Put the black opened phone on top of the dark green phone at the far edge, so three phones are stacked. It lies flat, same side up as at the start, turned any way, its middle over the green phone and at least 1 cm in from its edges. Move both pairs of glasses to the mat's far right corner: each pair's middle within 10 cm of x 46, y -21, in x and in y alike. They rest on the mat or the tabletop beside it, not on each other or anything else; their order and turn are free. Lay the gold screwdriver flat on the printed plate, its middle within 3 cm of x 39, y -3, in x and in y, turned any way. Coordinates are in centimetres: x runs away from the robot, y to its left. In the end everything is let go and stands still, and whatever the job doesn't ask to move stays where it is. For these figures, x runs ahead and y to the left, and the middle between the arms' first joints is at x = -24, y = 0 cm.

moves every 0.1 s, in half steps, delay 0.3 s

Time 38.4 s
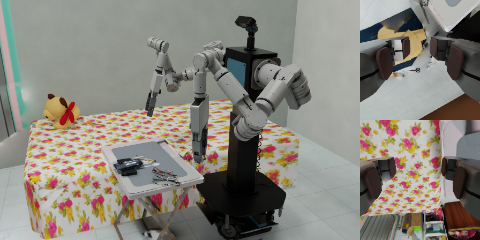C520 R445682786474597495516499401101e481633846 L514679606500600508536493593051e571620571

L392598629502514524500e482566562
L421570607503514520500e490552550
L456542569502510511500e495532530
L488516528e497510514
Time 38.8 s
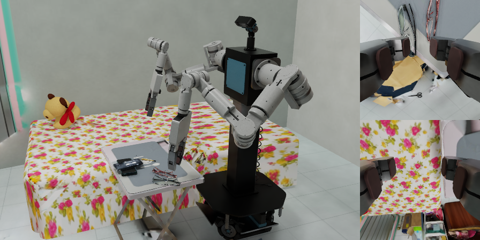C520 R445682786474597495516499401101e481633846 L485702633482598510544499590051e566633582

L500504506
hold
hold
hold
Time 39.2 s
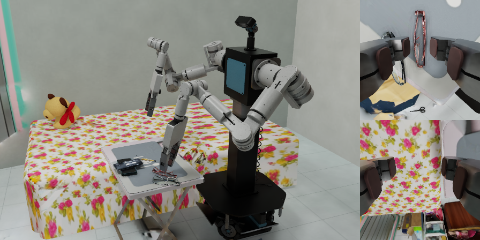C520 R445682786474597495516499401101e481633846 L480708641478597512548501588051e565639588

L496508501500498500500
L492518499500496500500
L494524500
L497526501
L500526500e508526513
L500528500e510528514
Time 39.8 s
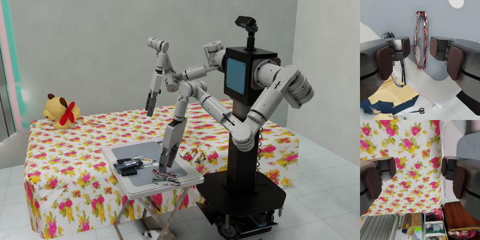C520 R445682786474597495516499401101e481633846 L479710641477597511546501589051e565640588

L501522503500500500494
L502516501500500500494
L502512501500500500492
L500508500500500500491
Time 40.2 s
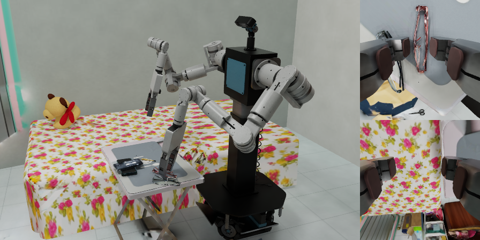C520 R445682786474597495516499401101e481633846 L479716641477597511546501589043e566644590

L500502500500500500483
L500500500500500500486e501508509
Le501508509
L501502503501500498507
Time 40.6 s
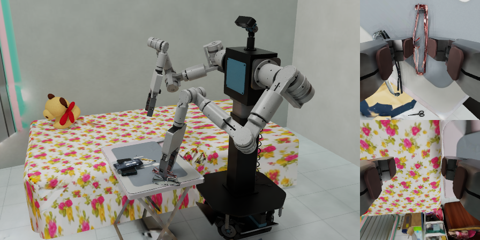C520 R445682786474597495516499401101e481633846 L479717642477597511546501589024e567645591

hold
hold
hold
hold
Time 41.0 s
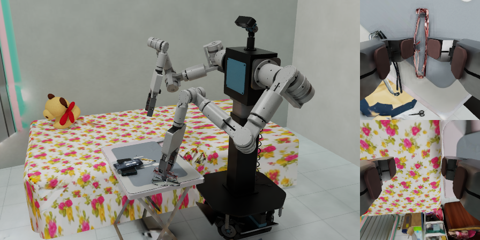C520 R445682786474597495516499401101e481633846 L478717641477597511546501589017e567645591

hold
hold
hold
hold
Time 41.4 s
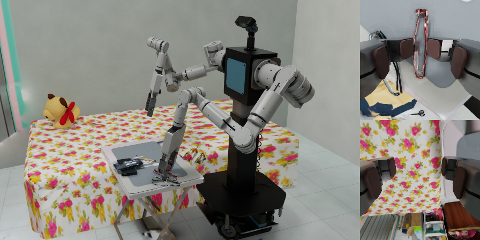C520 R445682786474597495516499401101e481633846 L478717641477597511546501589018e567645591

hold
hold
hold
hold
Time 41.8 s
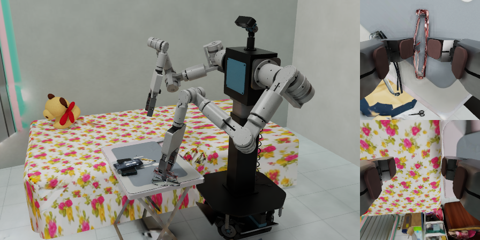C520 R445682786474597495516499401101e481633846 L478717641477597511546501589019e566645591

hold
L500488500
L500478500
L498444499
L498414499
L496402501
L496402501
L496442501
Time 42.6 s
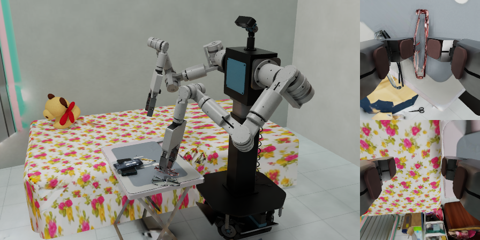C520 R445682786474597495516499401101e481633846 L479708641479597511546501589019e563641591

L494484500
hold
hold
hold
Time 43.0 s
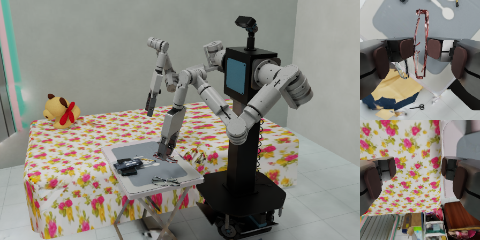C520 R445682786474597495516499401101e481633846 L478694641477597511546501589019e559634592

L490500509501498503500e499502502
L466504528505498504500e493502514
L437508556509498505500e481500534
L412512579512496509500e472496547
L392514593513496511500e468494559
L377514604512496513500e463488572
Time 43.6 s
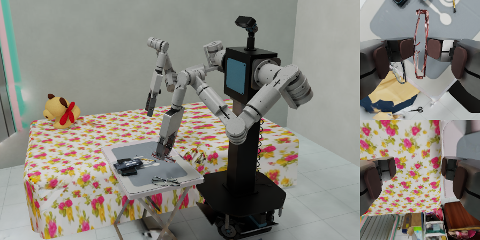C520 R445682786474597495516499401101e481633846 L472696647475596514545498589019e557634596

L371514611512496515500e463484580
L371512611509498516500e465482585
L378510607507498517500e468478588
L391506601504500518500e474478582
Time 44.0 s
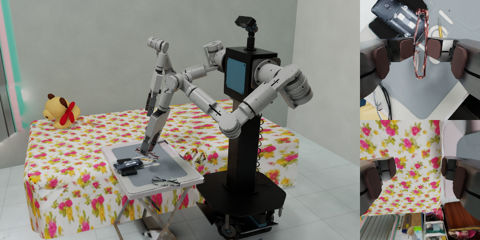C520 R445682786474597495516499401101e481633846 L445699669465591523542494590019e550632610

L403504592502502518500e480476580
L418500581500502517500e484476573
L438498567499502515500e488478562
L457498548498504510500e494482547
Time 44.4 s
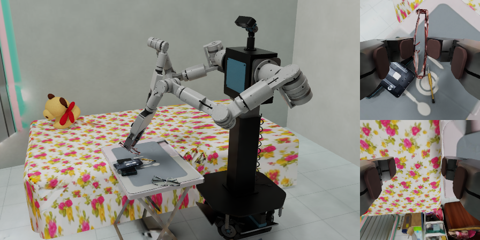C520 R445682786474597495516499401101e481633846 L421701690453584526543497590019e545628626

L475498529498502506500e496488528
L492500510e498494512
hold
hold
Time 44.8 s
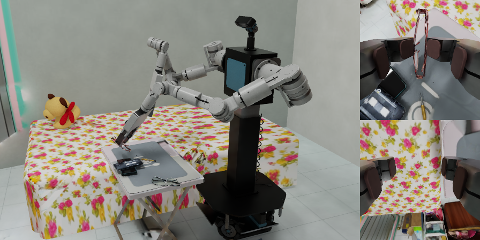C520 R445682786474597495516499401101e481633846 L410701700447581526544501590019e543624636

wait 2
L500510500
L500522500
L500526500
L500528500
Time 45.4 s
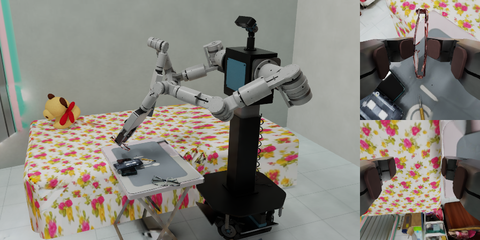C520 R445682786474597495516499401101e481633846 L410700701446580525544501590019e543624637

L500526500
L502528501
L502528501
L502526501
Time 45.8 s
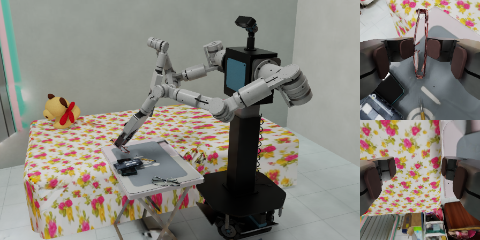C520 R445682786474597495516499401101e481633846 L410706700446580525544501590019e543626638

L502526501
L502526501
L500528500
L500528500
